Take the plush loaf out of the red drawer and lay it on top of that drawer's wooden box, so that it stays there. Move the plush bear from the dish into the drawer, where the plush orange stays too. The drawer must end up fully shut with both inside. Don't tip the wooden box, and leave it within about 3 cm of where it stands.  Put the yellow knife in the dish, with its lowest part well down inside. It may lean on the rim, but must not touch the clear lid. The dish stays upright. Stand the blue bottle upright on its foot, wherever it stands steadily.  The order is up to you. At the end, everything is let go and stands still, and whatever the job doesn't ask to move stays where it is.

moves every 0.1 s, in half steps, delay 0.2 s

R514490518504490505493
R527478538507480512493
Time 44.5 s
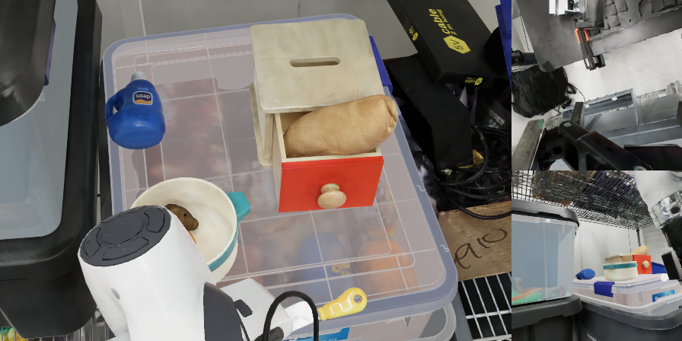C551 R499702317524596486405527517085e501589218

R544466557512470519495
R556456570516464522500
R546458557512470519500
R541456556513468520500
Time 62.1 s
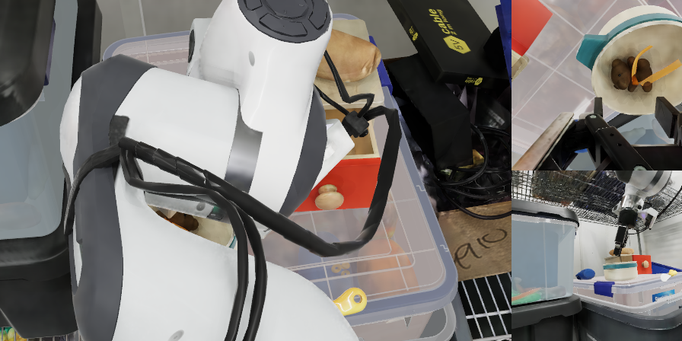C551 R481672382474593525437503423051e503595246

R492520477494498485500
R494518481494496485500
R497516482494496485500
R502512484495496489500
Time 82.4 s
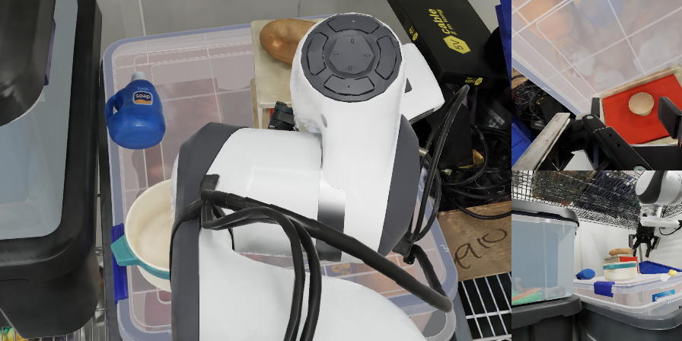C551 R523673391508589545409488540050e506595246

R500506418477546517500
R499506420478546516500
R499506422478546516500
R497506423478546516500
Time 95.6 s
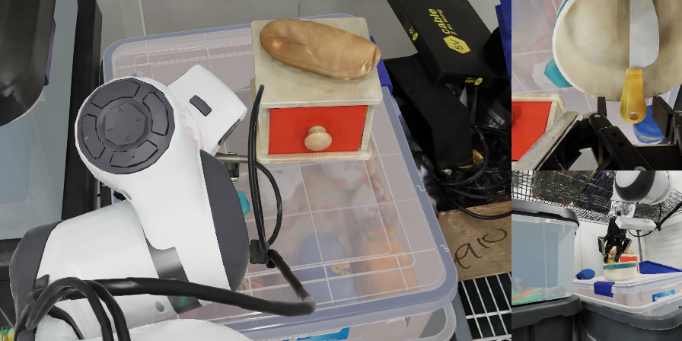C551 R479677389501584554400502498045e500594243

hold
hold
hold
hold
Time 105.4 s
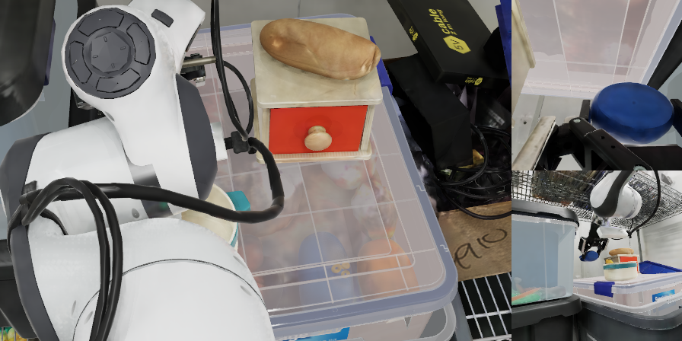C551 R469670419492575565403510478073e498605263

R549476422499482503490
R550474409499480503490
R558476401498478501490
R562478400500478500490
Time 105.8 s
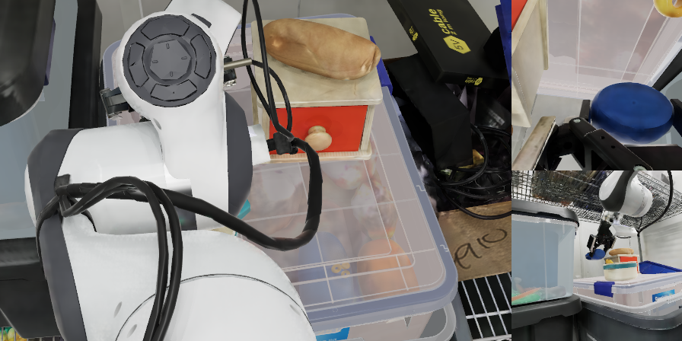C551 R476668413487575564405509470073e501602259

R563480399500478500490
R567486402500478500490
R568490404500476500490
R567492408500474500490
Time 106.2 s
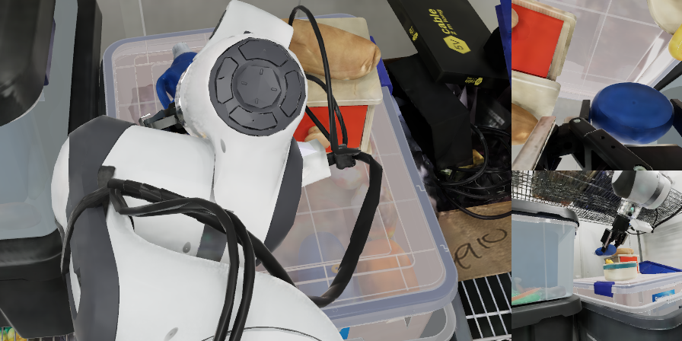C551 R487665401479575563409510459073e505596247

R569500418500474500490
R571506426502474499490
R572512434503474501490
R572526450503474503490
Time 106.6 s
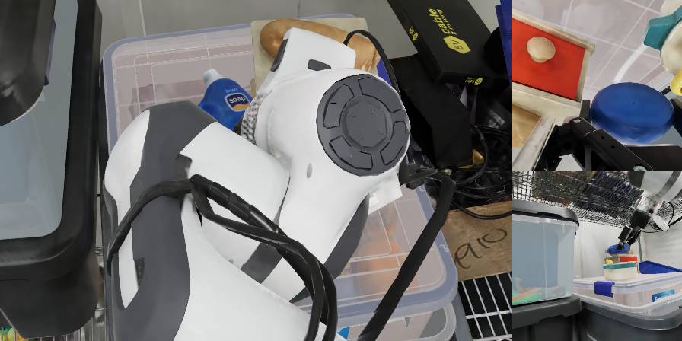C551 R499666391473575561416512448073e506593240

R569536462505474502490
R564544472505474502490
R552554484505478502490
R537556495506480504490
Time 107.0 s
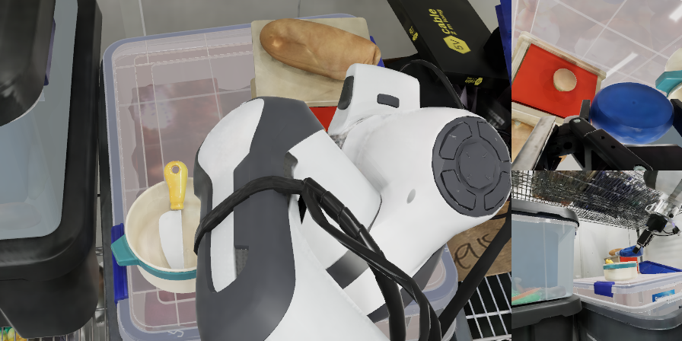C551 R512671385466574558423514437073e508592238

R525554502506484504490
R517546504506486504490
R511532504504490505490
R504524505504492505490
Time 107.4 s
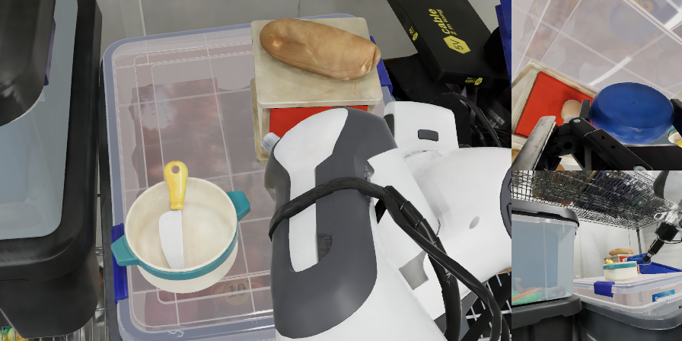C551 R519681384463574556429516431073e510593241

R500516504504496505490
R496512506503496507490
R498510505503498507490
R498510505502498506490
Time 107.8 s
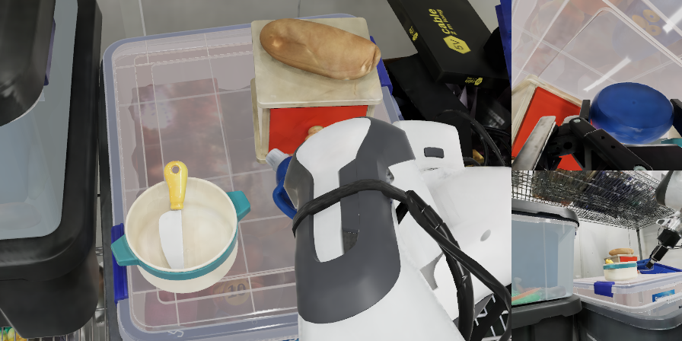C551 R520686383461573556431517429073e512594244

R500512504502498506490
R500512504502498506490
R498506505502500506490
R498500505502500506490
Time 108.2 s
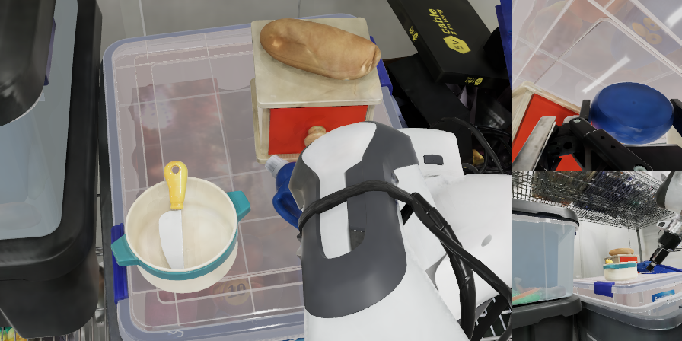C551 R520688383460573555432517429073e512595245

R498494505504500505490
R498492505504502505514
R498492505504502505512
R498492505502502506512
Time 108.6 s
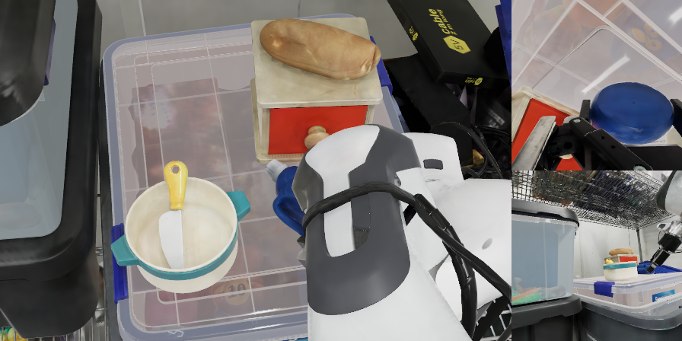C551 R520689383460573555432517428073e513595245

R500494504502500504506
R499494503
R497496503
R494496502
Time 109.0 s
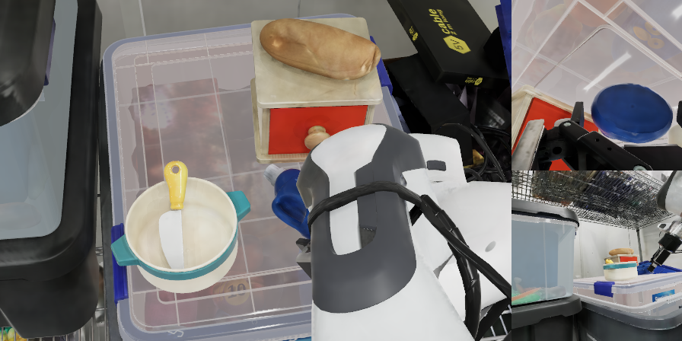C551 R521689384459572556431517429085e513595245

R494496502
R494496502
R497498503
hold
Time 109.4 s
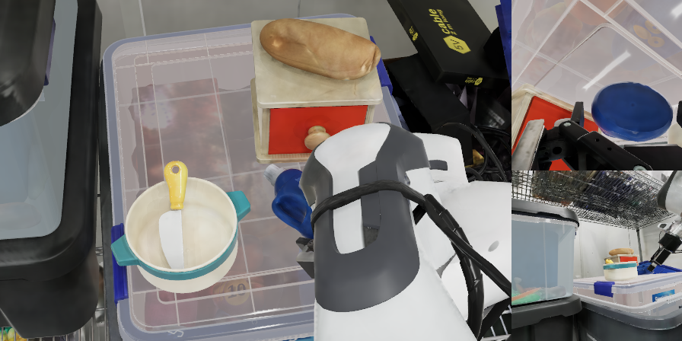C551 R520689384459572556432516429085e513595245

hold
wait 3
R500504500491502493500
R500504500484502487500
R502506499473502477500
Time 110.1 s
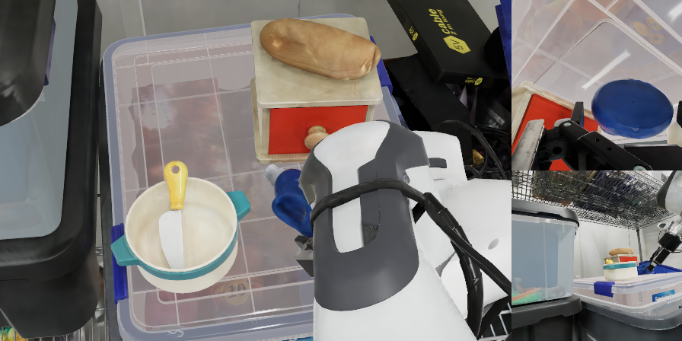C551 R520688384459572556432516428085e512595246

R503506501466504471500
R503506501462506468500
R503506503461506469500
R506506504460506467500
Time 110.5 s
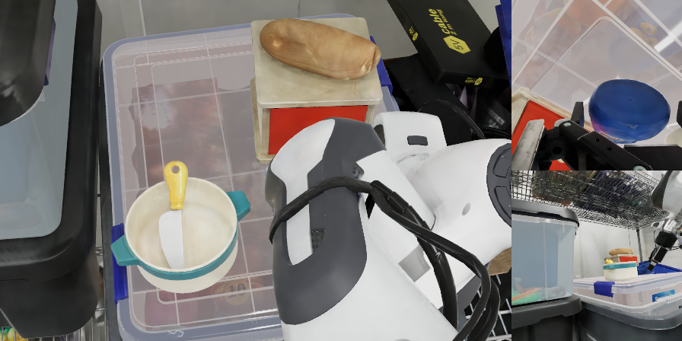C551 R519689383468584544435514426085e512596247

R511506506462508466500
R513506510462508466500
R513508510462508466500
R514506512461508465500
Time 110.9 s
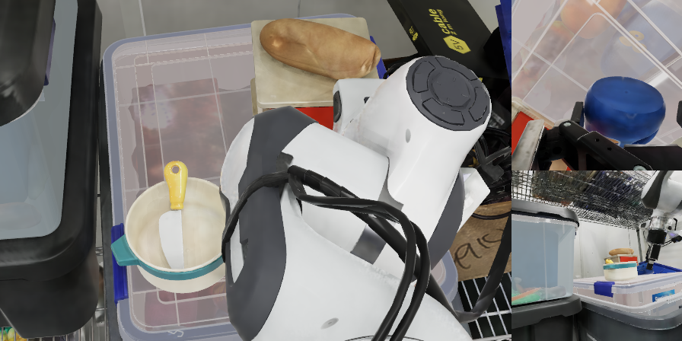C551 R519689382483595526436509424085e511597251

R514506513463508464500
R513506516463508464500
R514504518465506463500
R517504519464506461500
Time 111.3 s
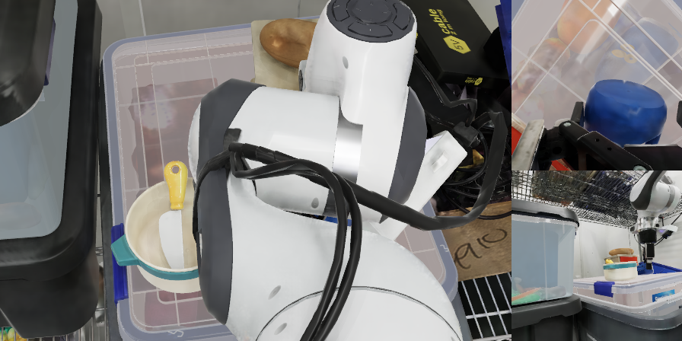C551 R519690380499600506437504423085e509602259

R518502521464508461500
R517502523467508464500
R517502525472508466500
R518502527483506475500
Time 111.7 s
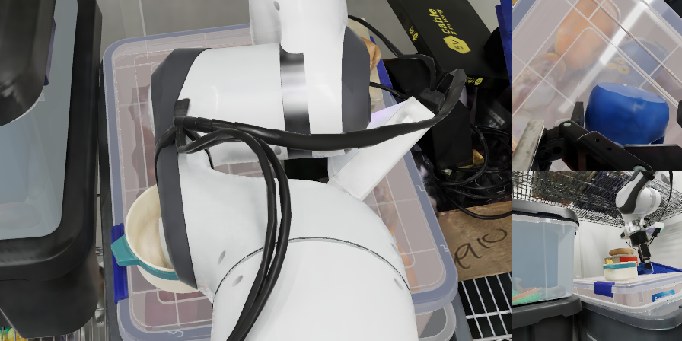C551 R519691379515598485437498423085e507610270

R517500525492506482500
R519496520499506487460
R520492516502506490460
R520490511503506492460
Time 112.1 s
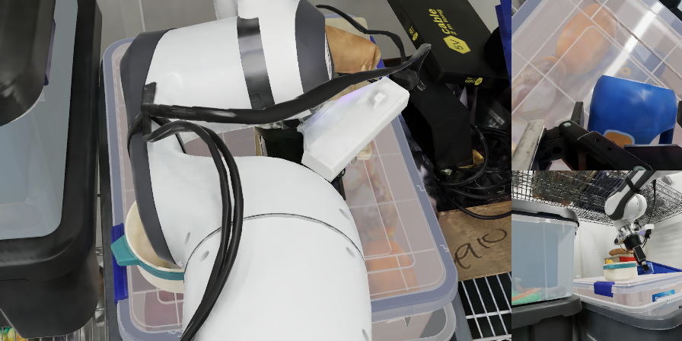C551 R518692381522595477437496423082e504617277

R517490508503506492460
R511494506501504493460
R508500503500502496460
R503502501
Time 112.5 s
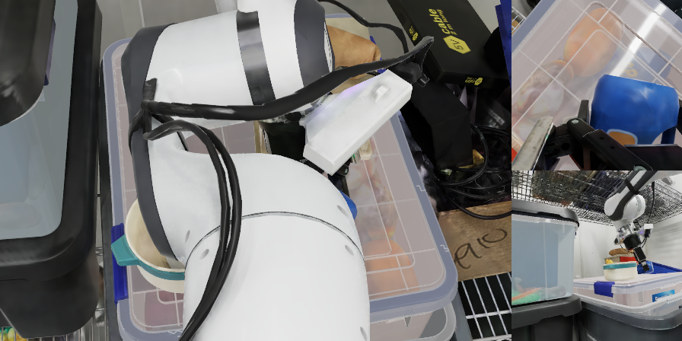C551 R520691382524594478435499424076e504618279

hold
hold
hold
R496488500507500506490
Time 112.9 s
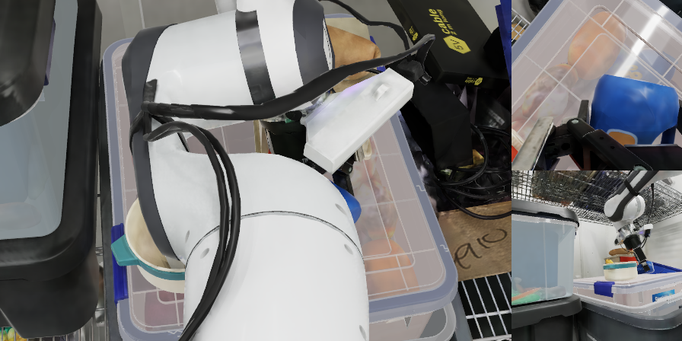C551 R521691383525594478434500424076e504619279

R496480500512500512490
R498470501517500519490
R496464495521500524490
R494474487516500522490
R492484482509498516490
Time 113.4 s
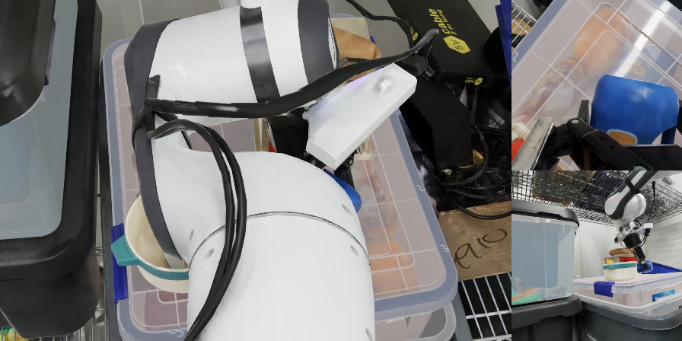C551 R521688385522596483434502425076e505617277

R490496481506496513490
R487504484503496512490
R487508486502496510490
R491506489502496510490
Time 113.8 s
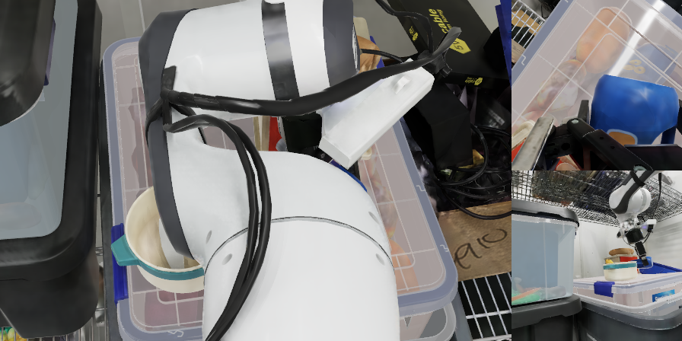C551 R522685385520597486433503426076e506614275

R494504485501496508490
R497506484501496506490
R499508487
R499508492
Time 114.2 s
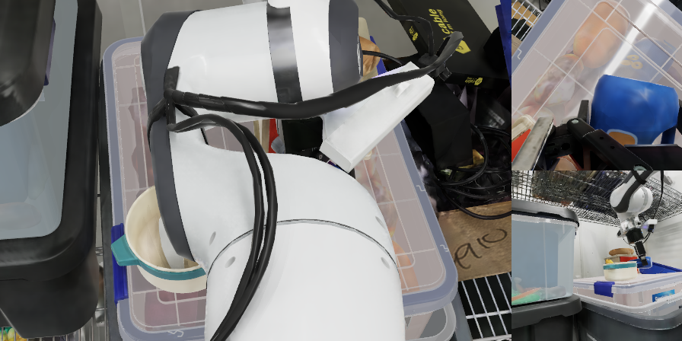C551 R521685384516598488434502425076e507612273

R498508496
R498506501
R500502504
R502500504
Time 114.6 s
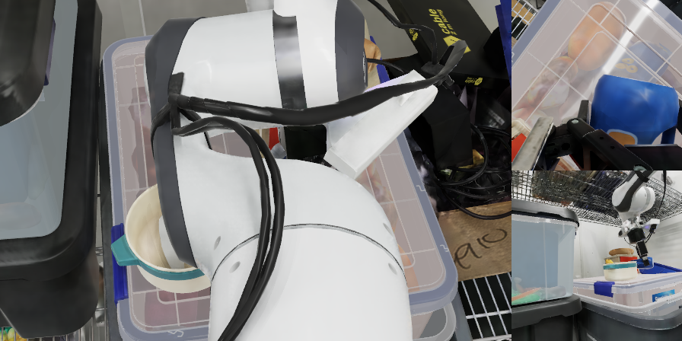C551 R520686382515598488435500424076e507611271

R502498506
R502498506
R502498504
R502498504
R502498504
R502498504
R502498504
R502500504
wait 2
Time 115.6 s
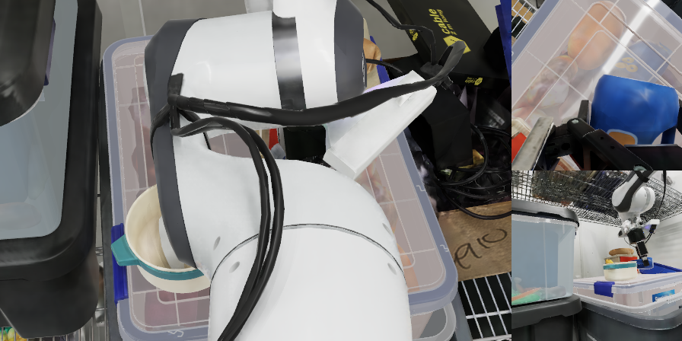C551 R520686383515598488435501424076e507611271

hold
R505500502508500508490
R508498503515500515490
R513496499526500526490
R514494487531500532490
R513490475537498536490
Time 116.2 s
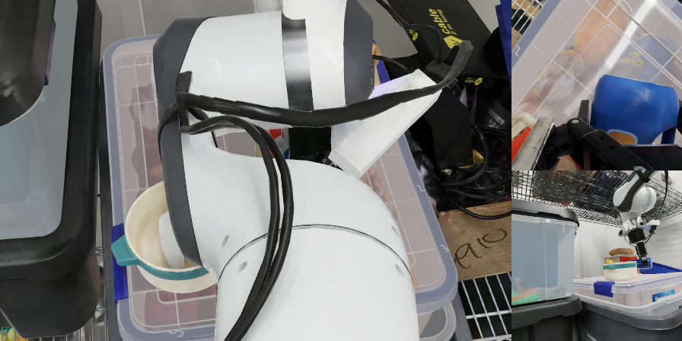C551 R521686386510599495435502424075e509609269

R510488467537498536490
R504490464539498535490
R501492461539498535490
R499496461539498535490
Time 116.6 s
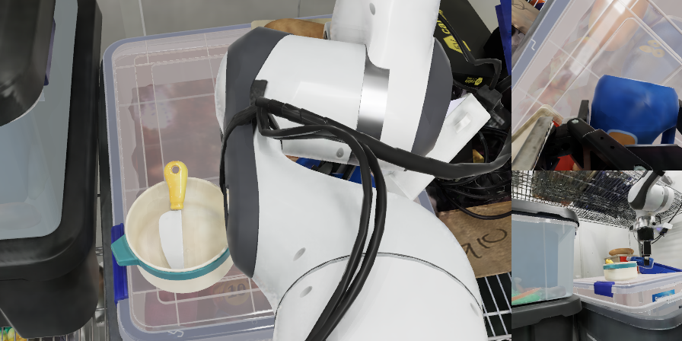C551 R526684388490598514434505425075e513603261

R499498461538498534490
R500500463540498533490
R498500466539500531490
R498502466541500530490
